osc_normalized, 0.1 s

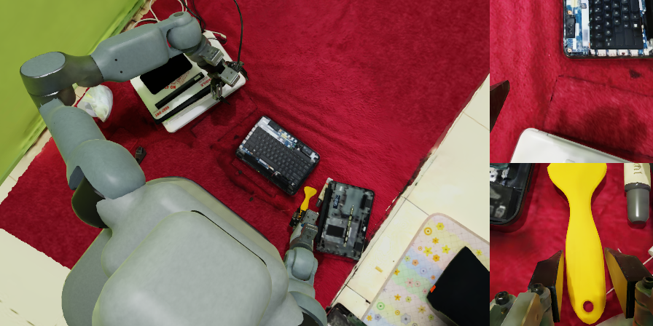R 204 -222 17, 49 14 -86, 27 -96 0, 32. L 379 210 197, 1 -61 -79, -100 -1 0, 100. Camera 172 27 1384, 3 2 -100, 60 -80 0

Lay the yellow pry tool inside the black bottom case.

[0.028, -0.058, 0.143, -0.002, -0.003, 0.015, 0.67, 0.000, 0.000, 0.000, 0.000, 0.000, 0.000, -1.00]
